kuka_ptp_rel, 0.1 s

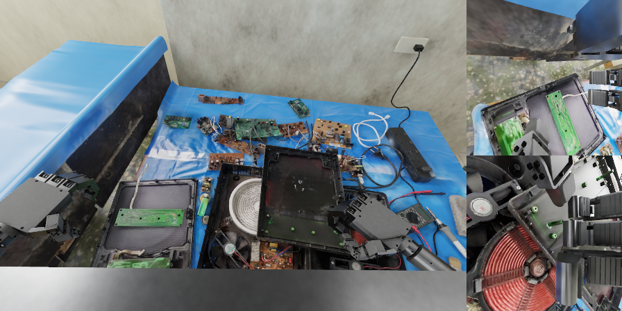R joints -128 84 -82 117 112 -48 77, 288 -299 118, -1 35 -93, -98 -18 -6, 0, tips -62 -84 119, -58 -90 114, -31 -92 92, -6 -90 64. L joints -136 -19 34 119 -103 72 -122, 296 415 215, -5 0 -100, 98 19 -5, 78, tips -58 69 138, -74 156 130, -52 182 130, -11 105 32. Torso joints 18. Base. Camera 59 0 762, 62 1 -78, 1 -100 -1

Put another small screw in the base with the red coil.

R: PTP_REL {A1 -1.03, A2 0.57, A3 0.89, A4 0.27, A5 0.70, A6 -0.31, A7 -0.29}
L: GRIP(78.2)
